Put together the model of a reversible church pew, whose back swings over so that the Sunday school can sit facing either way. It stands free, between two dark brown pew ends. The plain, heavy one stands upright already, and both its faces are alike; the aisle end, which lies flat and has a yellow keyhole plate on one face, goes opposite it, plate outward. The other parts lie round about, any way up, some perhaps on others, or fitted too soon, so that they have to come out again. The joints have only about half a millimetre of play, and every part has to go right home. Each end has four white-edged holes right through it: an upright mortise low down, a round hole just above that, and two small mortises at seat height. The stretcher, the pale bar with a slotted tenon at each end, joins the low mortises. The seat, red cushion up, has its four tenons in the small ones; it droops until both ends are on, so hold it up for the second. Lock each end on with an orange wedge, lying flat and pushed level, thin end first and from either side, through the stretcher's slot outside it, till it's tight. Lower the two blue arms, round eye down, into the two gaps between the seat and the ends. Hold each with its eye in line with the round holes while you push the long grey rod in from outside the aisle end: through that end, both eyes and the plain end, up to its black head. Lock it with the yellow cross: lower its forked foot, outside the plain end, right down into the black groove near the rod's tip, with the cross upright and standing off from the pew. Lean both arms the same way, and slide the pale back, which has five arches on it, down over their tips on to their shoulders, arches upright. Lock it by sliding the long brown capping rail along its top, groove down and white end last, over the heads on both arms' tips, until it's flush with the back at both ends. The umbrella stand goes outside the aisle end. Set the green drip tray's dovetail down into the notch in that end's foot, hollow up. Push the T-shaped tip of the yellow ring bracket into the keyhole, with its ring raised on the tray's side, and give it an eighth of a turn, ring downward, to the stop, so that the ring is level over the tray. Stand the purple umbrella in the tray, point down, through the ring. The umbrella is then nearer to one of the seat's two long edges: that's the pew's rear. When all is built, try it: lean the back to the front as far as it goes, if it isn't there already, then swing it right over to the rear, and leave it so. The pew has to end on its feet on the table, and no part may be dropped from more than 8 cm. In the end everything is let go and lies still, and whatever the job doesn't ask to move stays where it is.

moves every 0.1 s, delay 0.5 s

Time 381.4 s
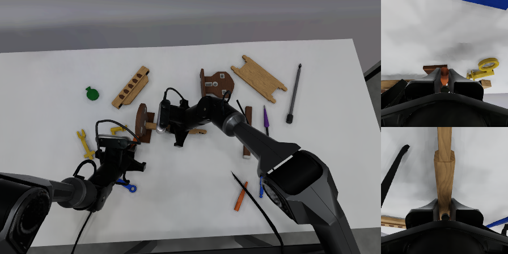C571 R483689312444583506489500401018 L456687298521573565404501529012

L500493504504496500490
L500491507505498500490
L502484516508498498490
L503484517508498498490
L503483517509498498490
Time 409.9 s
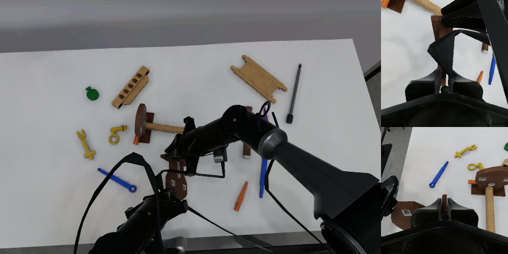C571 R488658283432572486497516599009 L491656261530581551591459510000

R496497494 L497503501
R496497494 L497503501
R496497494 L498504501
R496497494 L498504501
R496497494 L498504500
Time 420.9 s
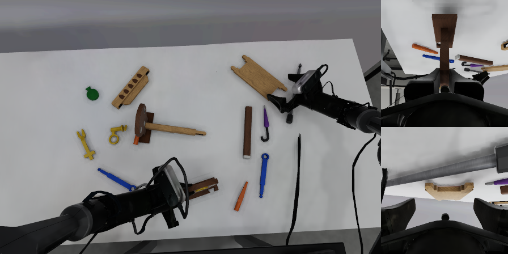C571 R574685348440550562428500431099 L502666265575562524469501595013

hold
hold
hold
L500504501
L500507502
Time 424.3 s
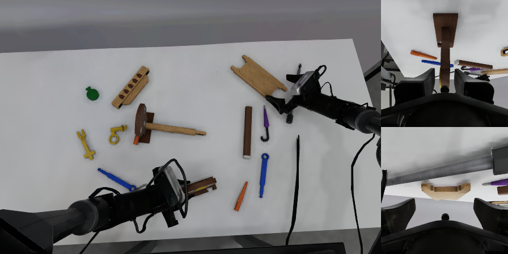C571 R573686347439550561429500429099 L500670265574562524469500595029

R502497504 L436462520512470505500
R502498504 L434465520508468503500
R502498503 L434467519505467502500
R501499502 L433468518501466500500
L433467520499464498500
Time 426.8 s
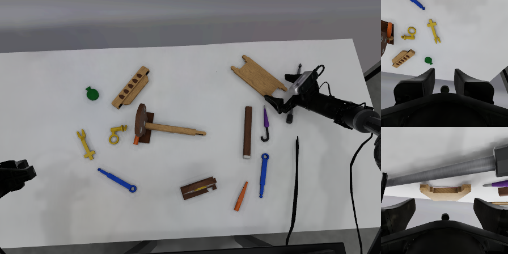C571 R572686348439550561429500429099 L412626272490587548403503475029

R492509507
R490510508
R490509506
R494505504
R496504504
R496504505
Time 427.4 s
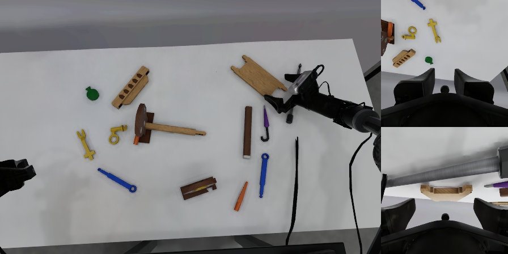C571 R572687349438549561430500429099 L412626272490587548403503476029

R496504506
R495505506
R495505505
R497503504
R499501502
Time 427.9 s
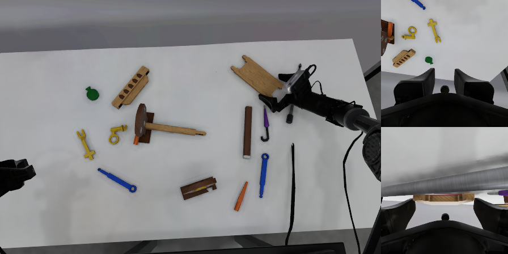C571 R569690351438549561430500428099 L412626272490587548403503475029

hold
hold
hold
R500500500499500500468
R500500500499500500468
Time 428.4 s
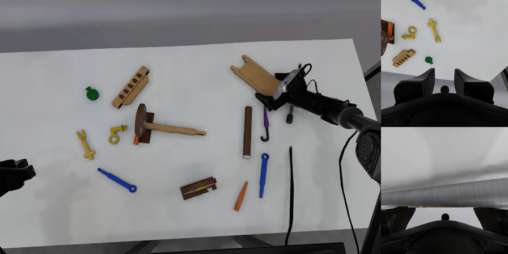C571 R567692353438549561430500428099 L412626272490587548403503475029

R500500500499500500482
R500500499500500500488
R500500499500499500488
R500501499500499500488
hold
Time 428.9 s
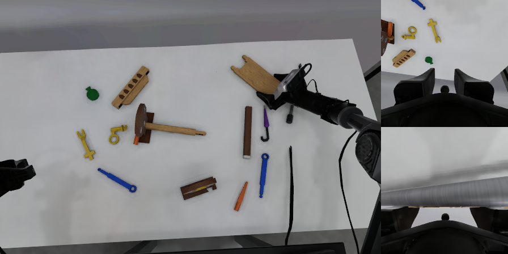C571 R567692353438549561430499429080 L412626272490587548403503475029

hold
hold
hold
R499487499499502501490 L510487502505495491500
R499474499499503502490 L519474504511489482500
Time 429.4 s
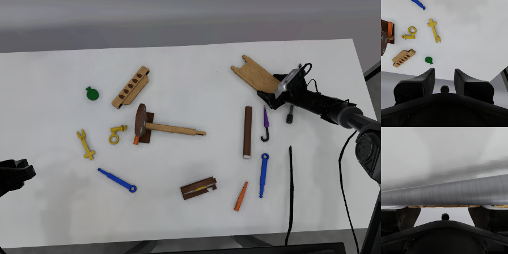C571 R567692353438549561430499429080 L412626272490587548403503475029

R494461494494514507490 L535476507510488471509
R489450492490524512490 L548483509506489465509
R481447486487530517490 L557496509499492462523
R476449482486533519490 L561505509493494461519
R472454475485533520490 L563513509487496462525
R469457471484534520490 L564517509483497463517
R465459467484533522490 L564521508479497465524
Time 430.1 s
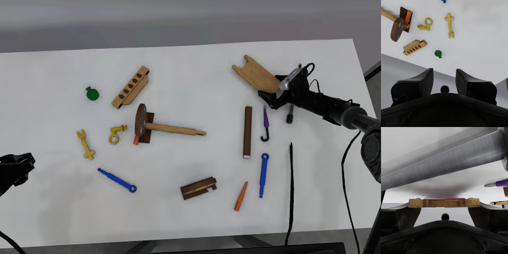C571 R566687350441552562424492435080 L419622274503584555408524468036

R463460463485532523490 L563523507476497467517
R462463461484530525490 L563524506474497469518
R461465459484529526490 L564524506472497471511
R460468458483527528490 L565524506471497473505
R460471457483525529490 L566525506470497474500
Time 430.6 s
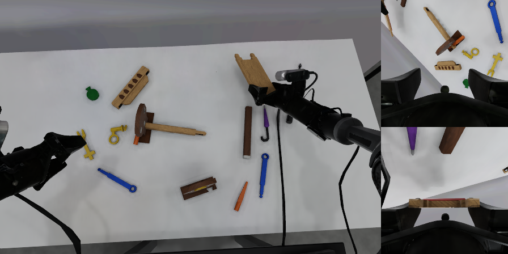C571 R553669338461558572410459484080 L446626280545577545439563453081

R459474458481523530490 L566527505470496476500
R460476458480522531490 L566527504470496478500
R460478458479520531490 L558524502474496483500
R460479459479518531490 L550520500478497486500
R460481459477517531490 L531510498486499492500
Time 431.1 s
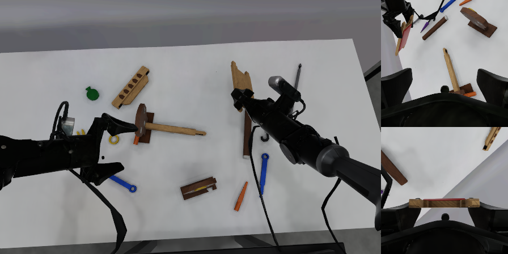C571 R536657320469565570431434530080 L472639284573565521468559426098

R460482460476516531490 L516502497493500495500
R459482461474514530490 L507497497497501497500
R457481462474513530490 L505496496
R458483464475511528490 L504496496
R461485466476510525490 L504497495
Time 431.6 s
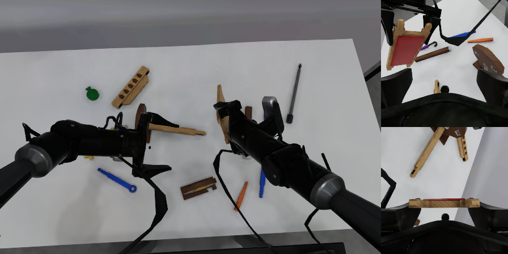C571 R520650303461571559473430566080 L494650286585552506484537408098

R474487478484506517490 L503498496
R485489488492503510490 L502498497
R494490496498501505490 L501499498
R496490499500501503490
R497491499
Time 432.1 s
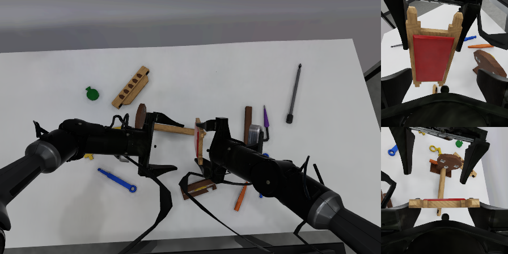C571 R506647288447573542507454589080 L495650286586550505485535408098

R497491499
R498493500
R498495499
R499498499
hold
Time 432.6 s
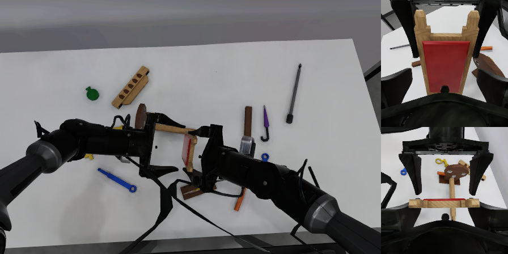C571 R501646284441572536516466593080 L495649285587550504485535408098

hold
hold
L506503501
L512506501501500501500
L514508502
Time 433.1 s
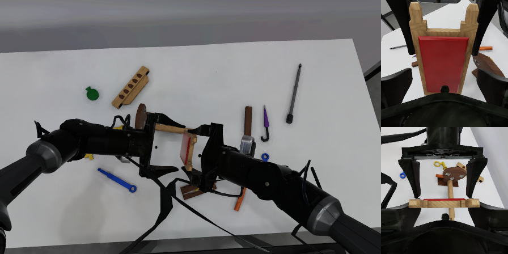C571 R501644284440571537516466592080 L495649285587550504485535408098

L512510505
L509510507
L507509507502499501500
L507508507503499501500
L507507507503499501500
L507507507503499502500
L504506506502499502500
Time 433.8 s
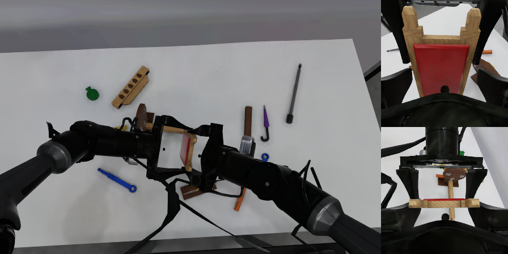C571 R501644284440571537516466592080 L500651284587549503484533407098

L501505506
L500504506
L499504506
L499504506
L499504506502499501469
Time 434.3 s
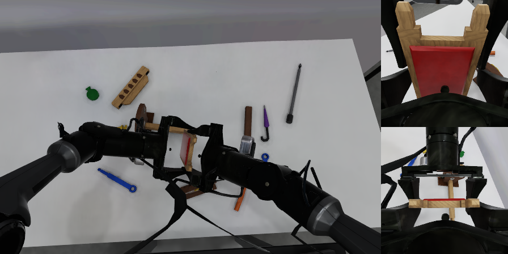C571 R501644284440571537516466592080 L503652285587549503484534407098

L499503505502499501469
L499502503501500501483
L499502502501500501488
L499502502501500501488
L499502501501500501488
hold
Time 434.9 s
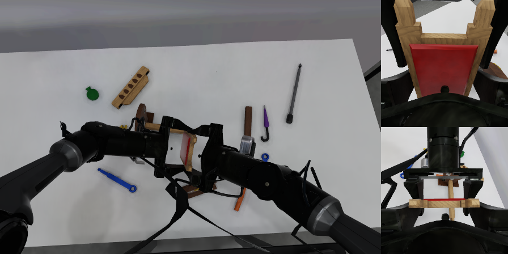C571 R500644284440571537516466593080 L504653286587550504485534407082

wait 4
R500500500500500500516
R500500500500500500516
R500500500500500500511
L502495496498501498490
L503494496498501497490
L502494496498501497490
L502494496
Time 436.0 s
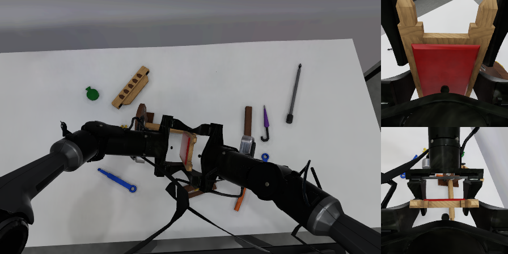C571 R500644284440571537516465592094 L503655287585552506485536408080

L501496498
L501497499
L500498500
hold
hold
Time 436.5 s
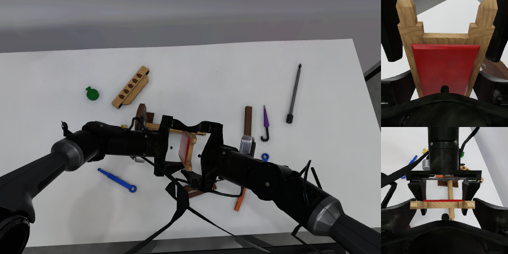C571 R500644284440571537516465592095 L503655286586551505484536408080

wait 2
R509490494
R518479488
R529477475508497498500 L500495502511507502490
R537481468517494494500 L500490504522515503490
R540499459525488488500 L501492506531522505490
R539511455529484483500 L502495508535526506490
R533523456529481479495 L503500509535527507490
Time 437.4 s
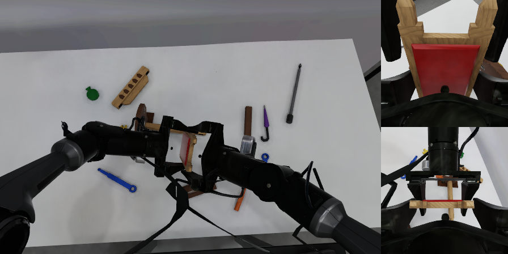C571 R502640282440570538516464592095 L503654286586550504484535408080

R527529460528480477495 L504505509534528508490
R520532468526478475494 L504511509533529508490
R515532473525477474500 L504516509532530509490
R509532479524476472495 L503518510532530509490
R506533484522477472500 L503519511532530508490
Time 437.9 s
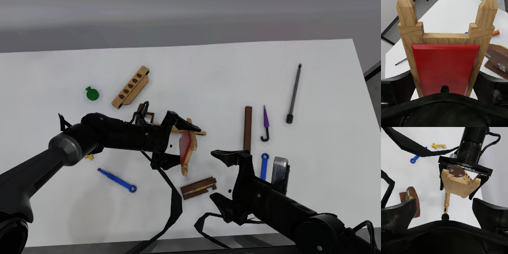C571 R518639265442566547493438578093 L503651290584554502461562432080

R503536489521478470495 L503520511531531508490
R501536491520479469500 L503520512531532508490
R498536495521479468500 L502521512530532509490
R496536499521480468500 L502522513530532509490
R491534504522480469500 L501523513530532509490
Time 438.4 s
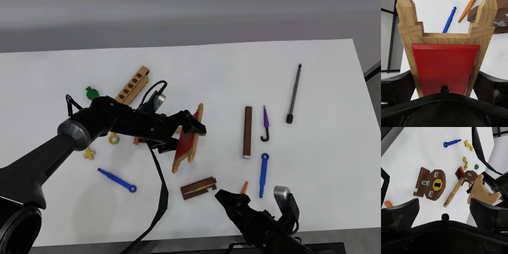C571 R523650253447568551451426547085 L503654294578563496438575477080

R487533507523480470500 L501523513529533508490
R484534513524482470500 L501524514528534509490
R481536517526483470500 L500524515528534509490
R481533524525487474500 L499524514527534509490
R483529528524491477500 L498524514527535509490
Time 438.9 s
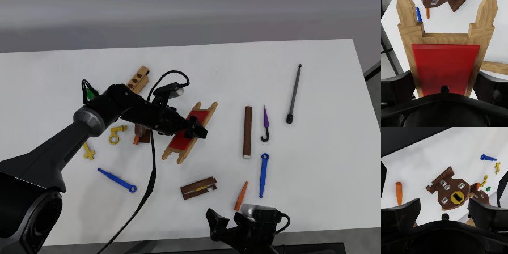C571 R522665249459573555415448506081 L503661300568573492433566535080

R491517521516496486500 L497525514526536510490
R498507513509498492500 L496525515525536510490
R503502506504500496500 L492525514523536511490
R504501504503501498500 L489525513522536511490
R504501504502501498500 L484520510517528509490
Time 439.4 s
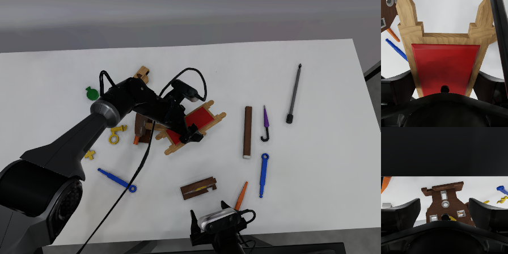C571 R512681254472565571405491470081 L503669307554584492458535584080

R504501504 L481515508512520507490
R503500503 L486509506507511504490
R502500502 L491507505504505502490
R501500502 L495506503502502502490
L497506502
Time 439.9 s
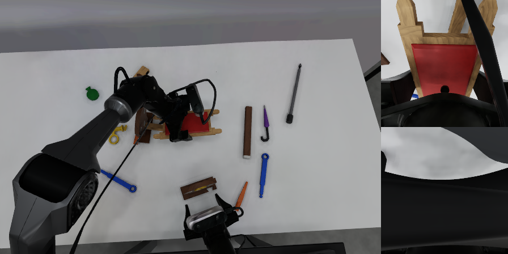C571 R510683257474561574405499467081 L499677312540592495501506600080

L498506502
L498506502
L499505501
L500504501
L500502502
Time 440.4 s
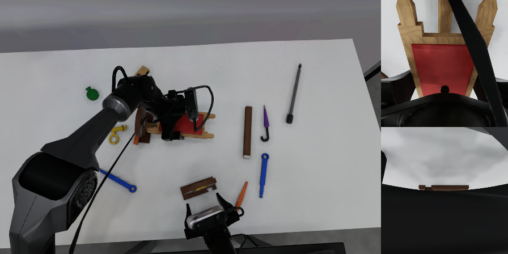C571 R511683257475561575405500468081 L496678313537593496509501600080

hold
hold
hold
hold
L498500501501500499507
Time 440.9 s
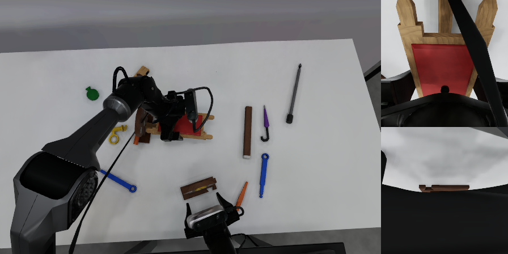C571 R511683258475561575405500468081 L495679312536593495510501600080

L495500502
L493500502
L491499503501498499500
L490498503
L490497503
L492494503
L493492504
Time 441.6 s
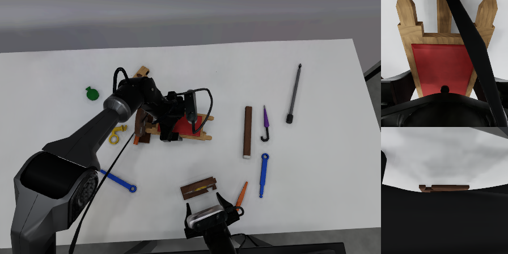C571 R511683258475561575405500468081 L495680312535593496511500599080

L492492504
L492492503
L492492503
L494493503
L494493504
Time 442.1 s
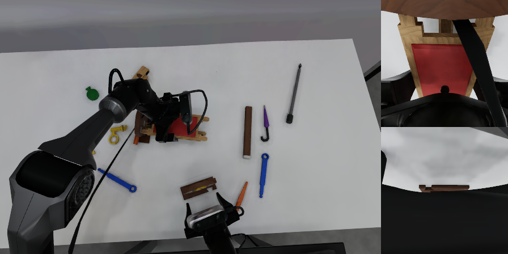C571 R511683258475561575405500468081 L492682312535594496511500599080

L495493504
L495493504
L496494503
L497496502
hold
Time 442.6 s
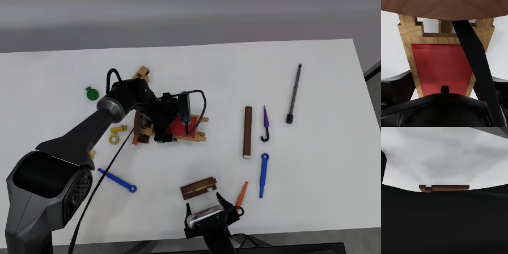C571 R511683258475561575405500468081 L491681312536593496512500599080

L502501499
L502501498
L502501499
L502501499
L502501499
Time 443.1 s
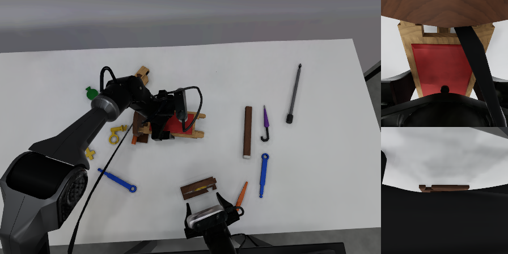C571 R511683258475561575405500468081 L489680314536593498509499600080

L502501499
L502500499
L502500499
L502501499
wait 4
L499500500
L498499501
L496500501
L495500502500501500500
L493500503
L492499503
L492499503
L494500502
L494500502
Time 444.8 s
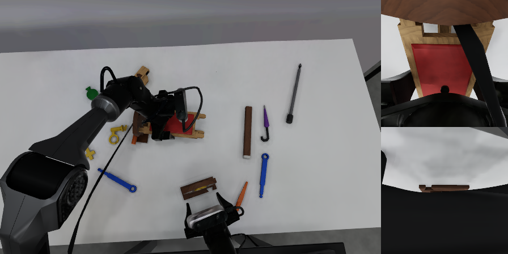C571 R511683258475561575405500468081 L489680314536593497510499600080

L494500502
L494500502
L494500502
L496500502
L497500502
L498500501
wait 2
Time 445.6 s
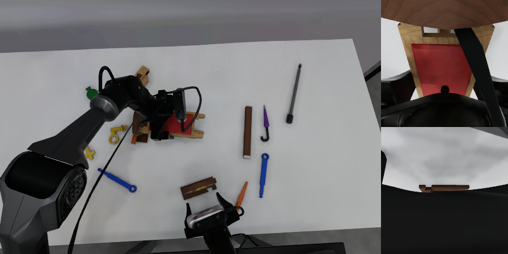C571 R511683258475561575405500468081 L488680314537593497510499599080

hold
hold
hold
hold
L498500500
L495500501
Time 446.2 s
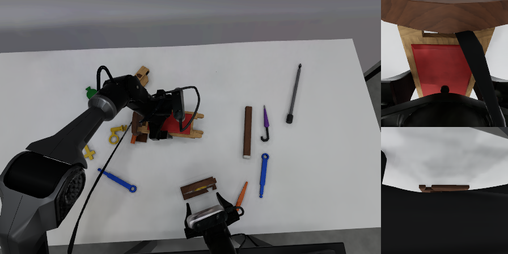C571 R511683258475561575405500468081 L487680314537593497510499599080

L495500501
L493500501
L491500500
L492500500
L493499500
L496499500
L498499499
L498498499
L498498499
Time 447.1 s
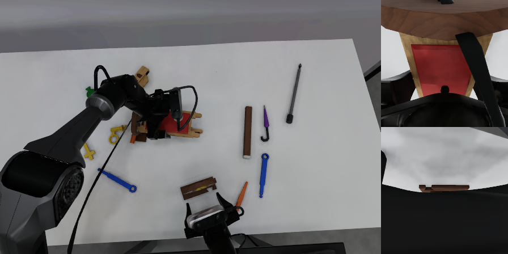C571 R511683258475561575405500468081 L486680314537593497510499599080

L499499499
hold
hold
hold
hold
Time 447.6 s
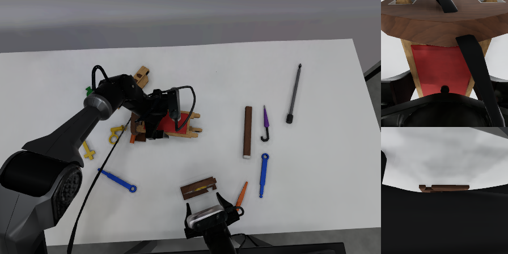C571 R511683258475561575405500468081 L485680314537593497511499599080

L499498501499498500500
L498498503499496499500
L496498503499497499500
L493498503499497499500
L496498502
L498499501
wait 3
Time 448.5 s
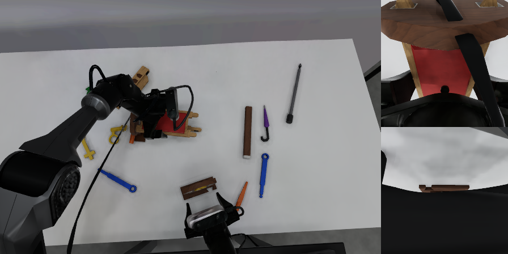C571 R511683258475561575405500468081 L483680315537593498509499600080

R500502502 L501499500499499499490
R499503504
R498505506
R497504505
R497503503
R497501501
R498500500
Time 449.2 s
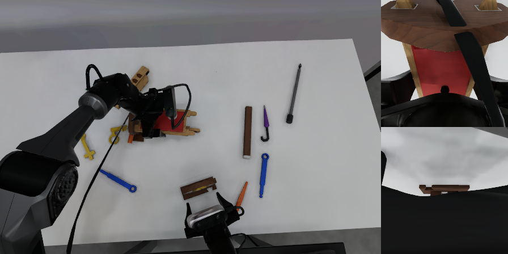C571 R511683258475561575405500468081 L482679315537593498508499600080

R498500499
R498500499
hold
hold
hold
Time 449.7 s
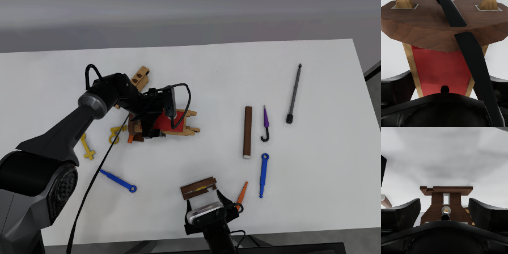C571 R511684260476561575405501469081 L482679315537593498508499600080

hold
hold
R498504506
R497507510
R496508513
R496507512
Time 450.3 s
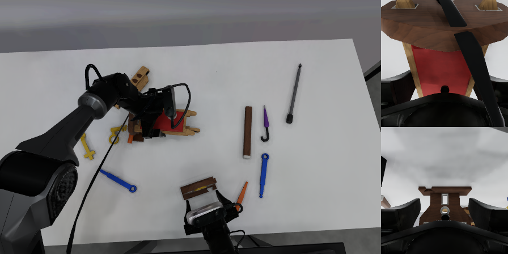C571 R511685259475561575405500468081 L482679315537593497508500600080

R497504508
R497503506
R498503507
R497504508501500501500
R498504508
R497504508
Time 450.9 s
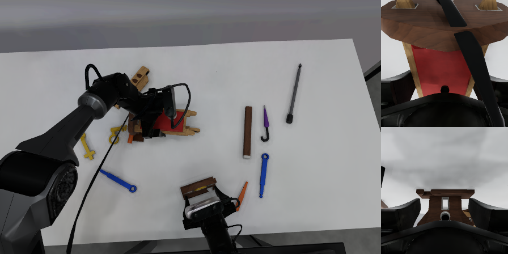C571 R510688263475561575405501468081 L482679315537593497508500600080

R498502506
R498500504
R499499502
hold
R500499501500501500466
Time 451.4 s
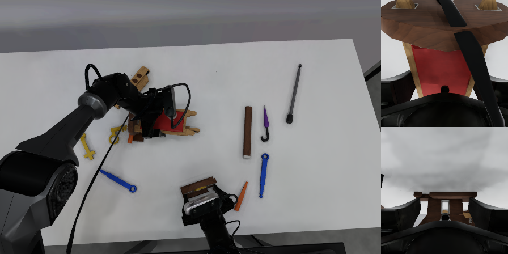C571 R509690265475561575405501468081 L482679315538593497508500600080

R500499501500501500466
R500499501500501500480
R500500501500500500488
R500500501500500500488
R501500501500500500488
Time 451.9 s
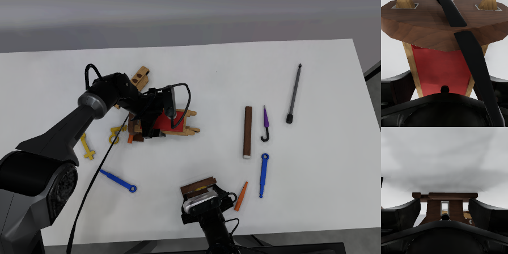C571 R508690266475561575405501468075 L482679315538593497508500600080

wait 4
R500488500500499500490
R500475500500498501490
R504469508499490502490
R509468516499483504490
R514477524497481505490
R514484527496482507490
